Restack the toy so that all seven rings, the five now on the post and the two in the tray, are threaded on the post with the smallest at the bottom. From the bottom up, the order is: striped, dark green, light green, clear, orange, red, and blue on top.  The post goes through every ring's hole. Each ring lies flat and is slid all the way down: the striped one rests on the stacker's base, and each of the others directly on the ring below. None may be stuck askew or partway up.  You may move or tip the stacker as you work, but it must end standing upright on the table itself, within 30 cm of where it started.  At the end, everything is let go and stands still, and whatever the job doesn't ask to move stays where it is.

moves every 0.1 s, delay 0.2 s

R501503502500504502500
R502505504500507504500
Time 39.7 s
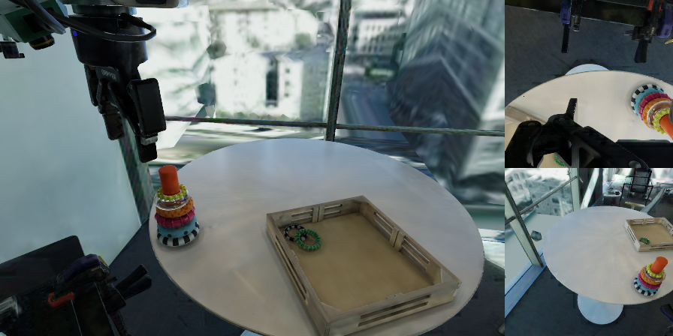C528 R459543338494600502427495568088e364456271

R503510509500514507500
R505513513500519510500
R509514515500522512500
R513514516500524513500
R515514516499525513500
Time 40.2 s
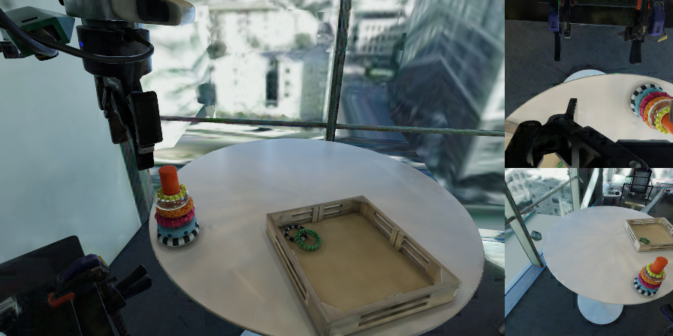C528 R458546339488599503436491577088e367453274

R515514516499525513500
R515514516499525513500
R515514516500525513500
R515513516500525513500
R515513516500525513500
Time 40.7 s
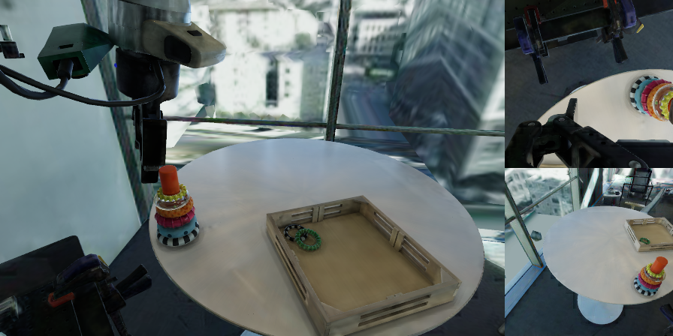C528 R460553345474596507463484592088e378448283

R515514517499525513500
R515514517499526514500
R515514517499526514500
R515514516499525513500
R515515516499525513500
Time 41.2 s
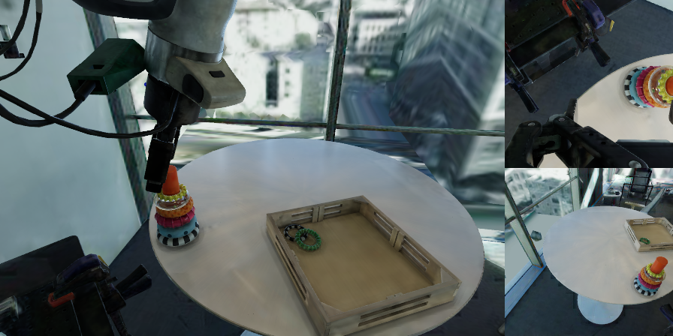C528 R462559350462591516495481598088e390445291

R514515516499525513500
R514515516499525513500
R515514516499525513500
R515514516499525513500
R515514516499526513500
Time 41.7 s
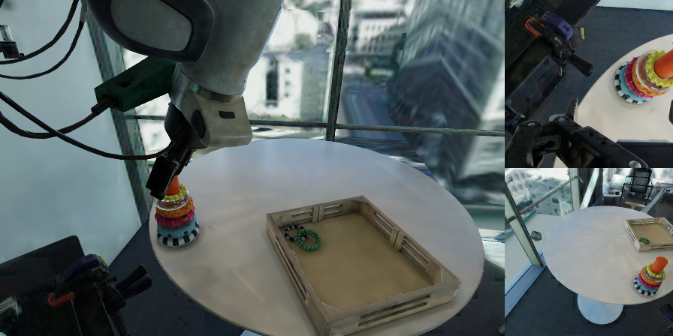C528 R464565356454584528527483595088e400444297

R515514516499525513500
R514514515499523512500
R513510511499518509500
R512508510499516508500
R512506509499514507500
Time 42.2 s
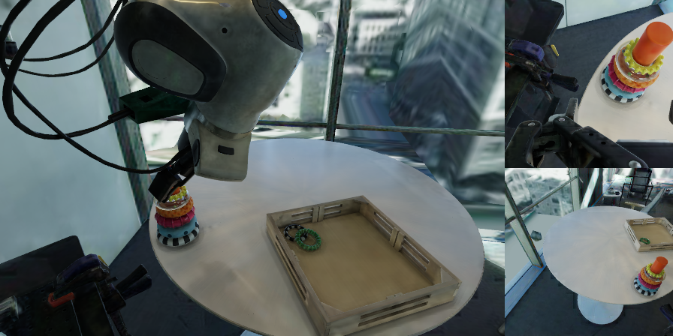C528 R466571361452577541555491583088e408445302

R511505509500514506500
R511505508500513506500
R510503505500510504500
R509503505499510505500
R510503506499511505500
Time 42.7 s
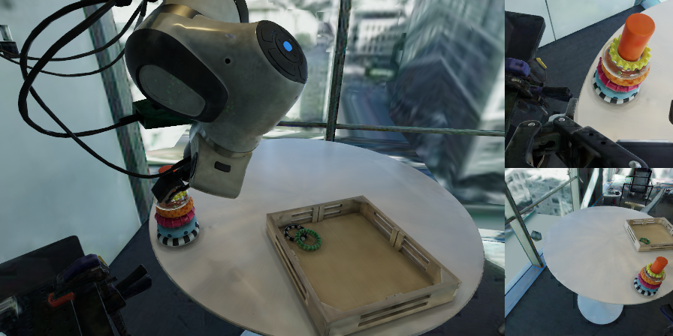C528 R468574364452574547567496574088e412446304

R509502505500509504500
R508501503500506502500
R508500502500504501500
R507498501500503501500
R507498502500503501500
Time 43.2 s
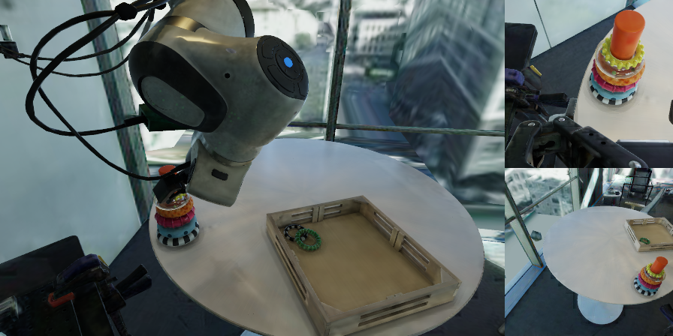C528 R468576365453572550573500569088e414447305

R507497502500503501500
R506498501
R504499501
R502500500
hold
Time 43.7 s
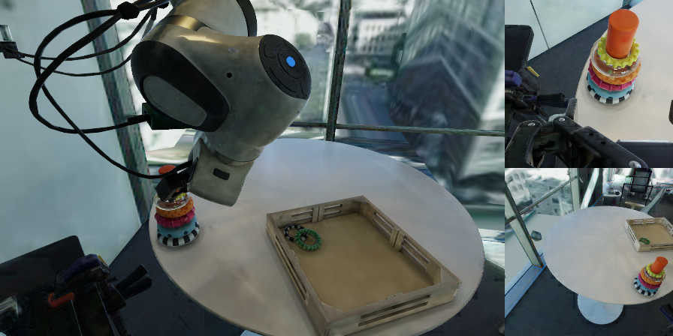C528 R470575366454572552574500567088e414447306

hold
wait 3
R497506506499498499500
R494513511498495498500
R491523518497492496500
R490531524495490494500
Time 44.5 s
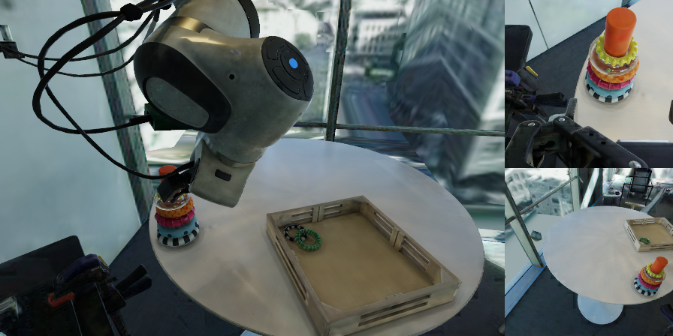C528 R470576366454572551575500566088e415447306

R490536527495489493500
R490536526495489492500
R494528519497491494500
R496525516498492494500
R498521514498492494500
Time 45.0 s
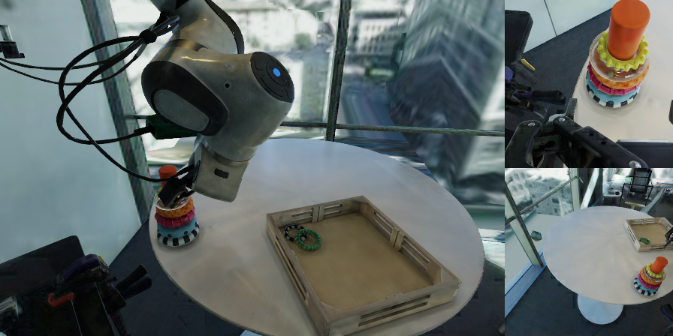C528 R466585373452577542568502573088e418449312

R498519513499493494500
R497517512499493495500
R498513509499494496500
R499512508499495496500
R499511507500495496500
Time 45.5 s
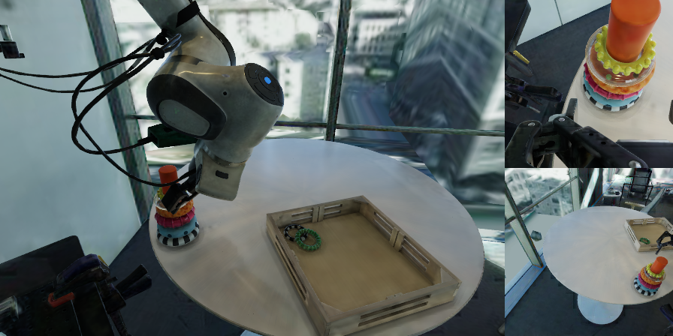C528 R464591378453580537563502577088e421451317

R499511507499495495500
R498512507499495495500
R497512508499495495500
R498510506500495496500
R499507504500496497500
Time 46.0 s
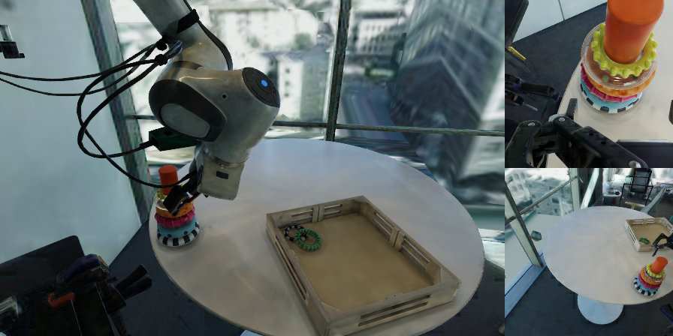C528 R464594380453581535561502579088e423452319

R500505503500496497500
R501504502500497497500
R500504502500497497500
R500503501500497497500
R499503501500497497500
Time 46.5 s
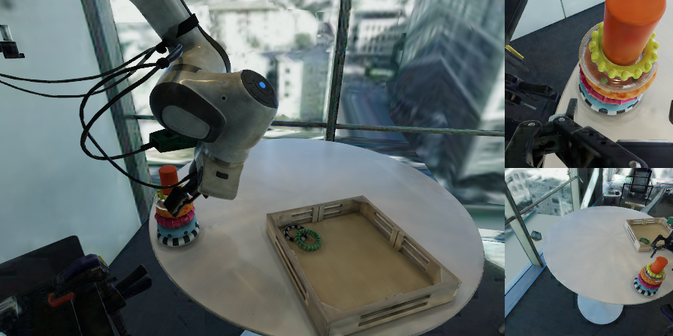C528 R463596381453582533560502580088e423453321

R499502500500498498500
R499502499
R499501498
R499500497
R499500497
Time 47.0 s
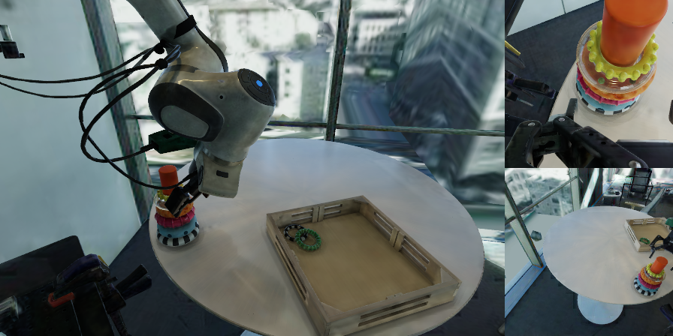C528 R463596382454583533558500581088e423453321

R499500498
R499500498
R499500498
R499500498
R499499498
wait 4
R497503503
R493508506
R490513509
R487516512
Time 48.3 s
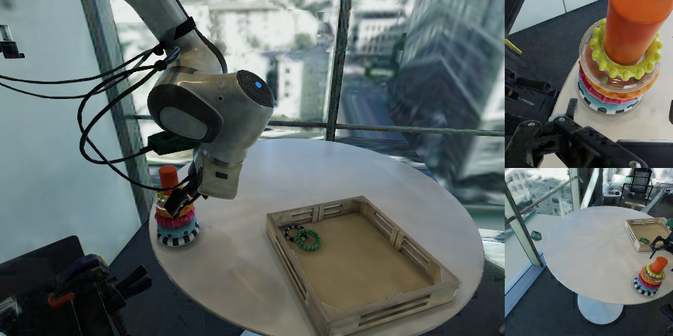C528 R463597381454583532558501581088e423453321

R486519515
R487519515
R491516513
R493512512
R494509511
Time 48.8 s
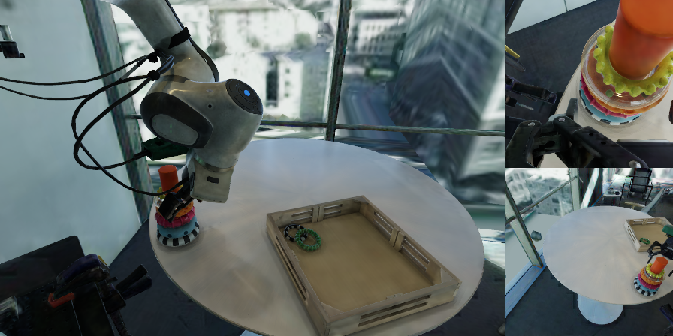C528 R458601383455583531558501582088e424454323

R493506512
R492505512
R491505512
R491505511
R491505511
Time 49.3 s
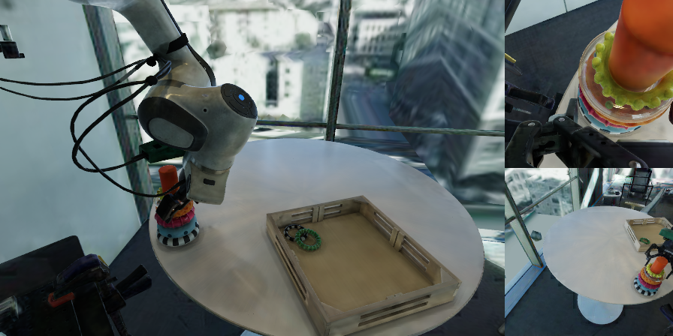C528 R456603385455583531558501582088e424454325

R490505511
R492505510
R494504508
R496504507
R497504506
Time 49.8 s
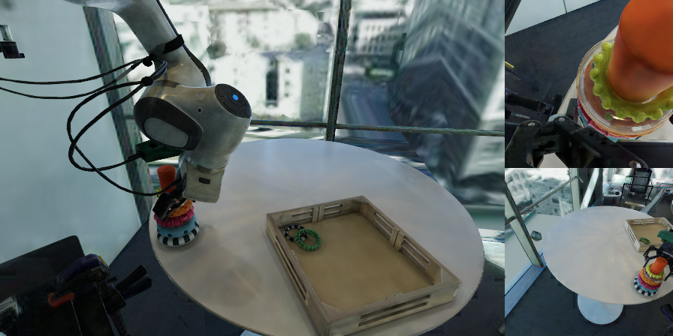C528 R454604387455583531557500582088e424455326

R497504506
R497504506
R497503505
R498503503
R500502502
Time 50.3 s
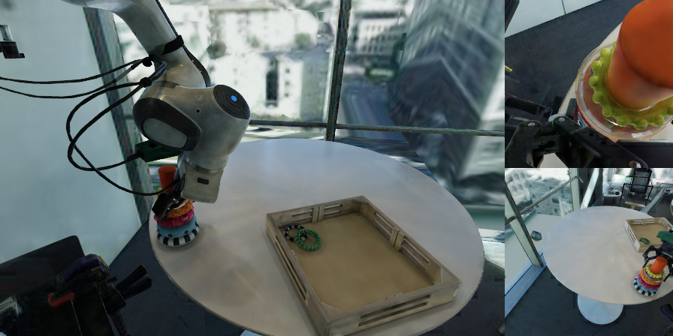C528 R454604388455583532558500581088e424455326

hold
hold
hold
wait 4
R501500501500500500471
R501499501500500500471
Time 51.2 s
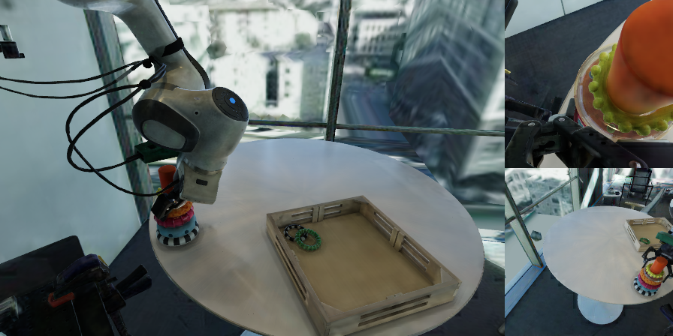C528 R453605388455583532558500581088e424455327

R500499500500500500473
R499500499500500500475
R499500499500500500475
R499500499500500500475
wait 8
R499491499
R499481498
R499469498
R498458497
R497444496
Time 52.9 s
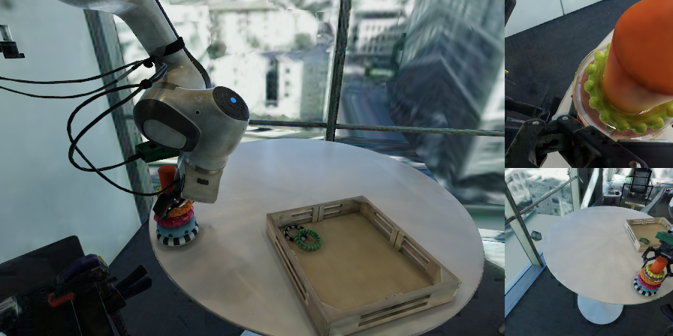C528 R454604389455583533558500581084e423455326

R497434494
R496431493
R496433493
R495437492
R496442492
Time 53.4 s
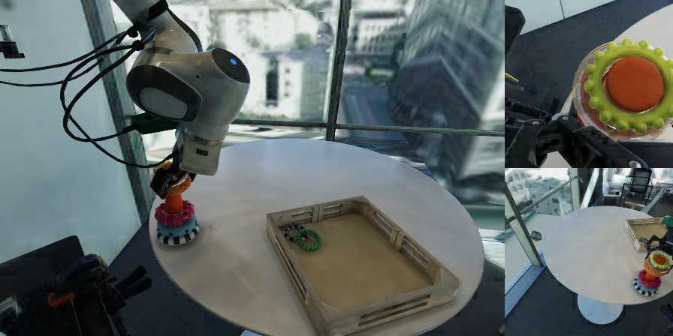C528 R454588390455583533557499582084e415449318

R497446494498501501490
R499449497498500501490
R503462510498492501490
R508474524498485501490
R512487536497480501490
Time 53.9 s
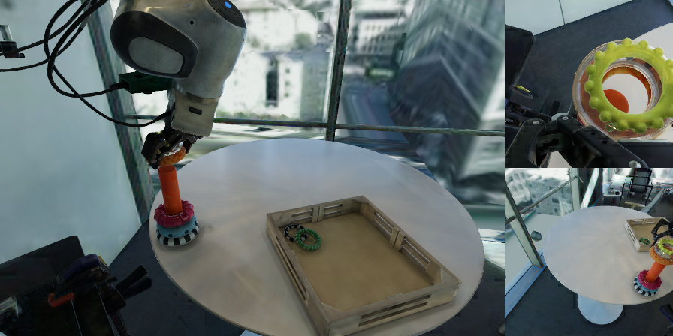C528 R453570391455583533556498583084e407446309

R513498545497477501490
R512505539497481502490
R514508540497480502490
R516507541497478501490
R516503533497482501490
